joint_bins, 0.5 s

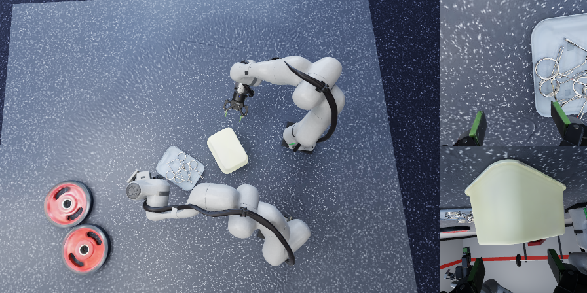R joints -18 12 -4 -138 59 103 29, 424 -257 165, 1 89 -45, -100 1 -1, 87. L joints -34 48 44 -77 -33 112 30, 730 262 178, 0 1 -100, -27 -96 -1, 88. Camera 394 99 1445, 4 -13 -99, -96 -29 0

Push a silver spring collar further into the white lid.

done
